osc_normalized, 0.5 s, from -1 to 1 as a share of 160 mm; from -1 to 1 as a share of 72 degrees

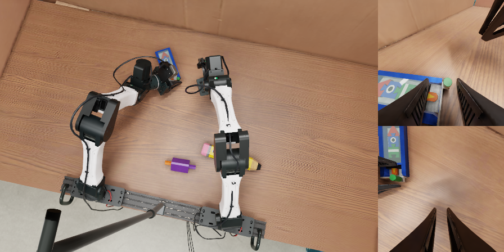R 503 -75 73, 35 19 -92, 48 -88 0, 20. L 519 62 35, 54 -67 -51, -78 -62 0, 48. Camera 55 -100 1172, 23 5 -97, 21 -98 0

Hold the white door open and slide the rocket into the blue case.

[-0.269, -0.284, 0.201, -0.006, 0.020, -0.096, 0.61, -0.044, 0.089, 0.236, 0.001, 0.005, 0.000, -0.01]
